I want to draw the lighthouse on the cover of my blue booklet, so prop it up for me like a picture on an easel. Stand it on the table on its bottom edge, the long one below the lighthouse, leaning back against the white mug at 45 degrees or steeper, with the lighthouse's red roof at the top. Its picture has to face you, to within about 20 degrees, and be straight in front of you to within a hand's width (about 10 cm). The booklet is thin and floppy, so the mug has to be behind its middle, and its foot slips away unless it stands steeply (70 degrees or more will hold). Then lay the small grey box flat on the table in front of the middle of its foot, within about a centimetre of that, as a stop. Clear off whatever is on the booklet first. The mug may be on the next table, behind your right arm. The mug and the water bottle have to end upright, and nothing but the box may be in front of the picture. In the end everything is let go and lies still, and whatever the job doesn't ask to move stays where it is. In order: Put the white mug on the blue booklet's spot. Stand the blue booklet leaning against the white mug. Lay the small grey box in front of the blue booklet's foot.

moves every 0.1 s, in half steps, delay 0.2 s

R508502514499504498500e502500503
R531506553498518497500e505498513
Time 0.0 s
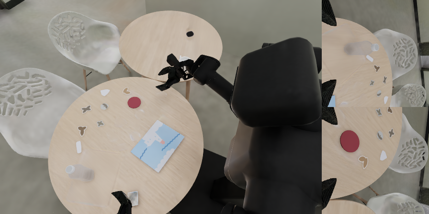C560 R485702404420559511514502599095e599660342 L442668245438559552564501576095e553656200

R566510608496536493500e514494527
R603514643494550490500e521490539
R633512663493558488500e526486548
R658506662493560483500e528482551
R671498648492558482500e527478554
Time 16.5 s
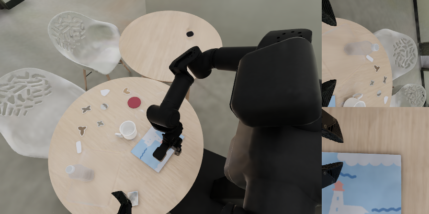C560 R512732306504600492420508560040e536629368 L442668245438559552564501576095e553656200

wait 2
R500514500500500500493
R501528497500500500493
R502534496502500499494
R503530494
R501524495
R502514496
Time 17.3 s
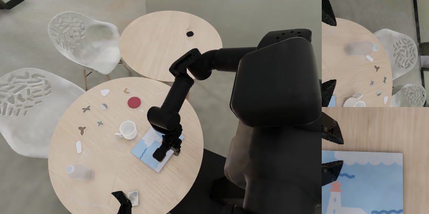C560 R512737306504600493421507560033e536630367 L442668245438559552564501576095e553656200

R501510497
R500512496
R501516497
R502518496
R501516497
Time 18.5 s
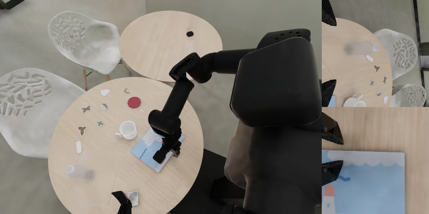C560 R512743305504600493421507560033e536632364 L442668245438559552564501576095e553656200

R499500498500500500477
R500500500500500500492
R500498500500500500492
R500498500500500500492
hold
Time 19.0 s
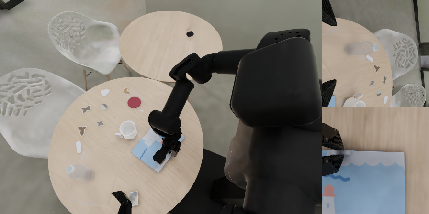C560 R512742305504600493421507561009e535630365 L442668245438559552564501576095e553656200

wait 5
R498462501492502491492
R497422502483502480492
R480398509480506477492
R475394512477510476492
R473400514477514476492
R475408517480518477492e487434533
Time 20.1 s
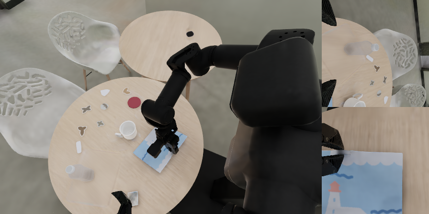C560 R513724304522595477427531560009e533622371 L442668245438559552564501576095e553656200

R475418517481522479492e493440532
R473424521482522481492
R477438516481526483492
R478448510480530486492
R482458508480532486492
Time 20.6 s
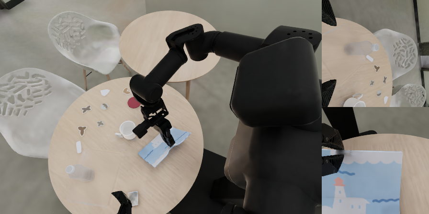C560 R508703306533583455446556563009e532610379 L442668245438559552564501576095e553656200

R482462506481532488492e526490533
R485468502482534490492e533492536
R485474506486536492492
R488482507487538494492
R491484505488538495492
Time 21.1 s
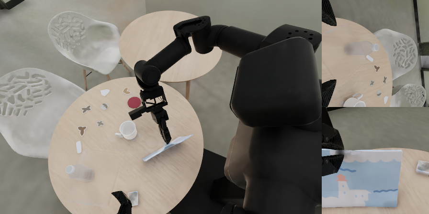C560 R504693306524570433472571565009e540609387 L442668245438559552564501576095e553656200

R493488504491538496492
R493492504492538498492
R495496503495538499492
R497498502495538499492
R498496501495538499492
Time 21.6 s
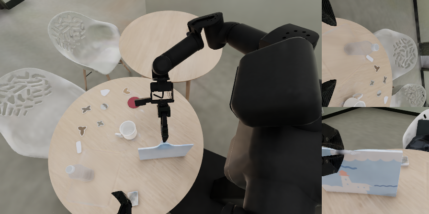C560 R500690306500565424495576565009e556611396 L442668245438559552564501576095e553656200

R498498504495538499492
R498498504495538499492
R498498504495538499492
R497498502495538499492
R495498503496538498492
